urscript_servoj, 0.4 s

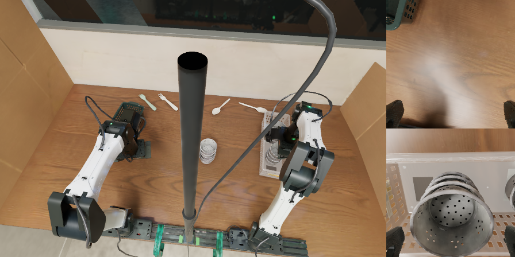R joints -16 117 100 -74 -3 -101, 368 -364 122, 0 5 -100, 99 -14 -1, 92. L joints -5 74 66 -72 -3 -16, 240 244 177, 16 5 -99, 23 -97 -1, 91. Camera -112 -8 930, 56 4 -83, 9 -100 2
servoj([-0.2855, 2.0487, 1.7372, -1.2874, -0.0516, -1.7550]) # right
rq_move(1) # right
servoj([-0.0827, 1.2991, 1.1487, -1.2590, -0.0521, -0.2876]) # left
rq_move(3) # left

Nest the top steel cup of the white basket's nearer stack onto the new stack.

servoj([-0.2920, 2.0609, 1.7096, -1.2665, -0.0851, -1.7685]) # right
rq_move(34) # right
rq_move(1) # left
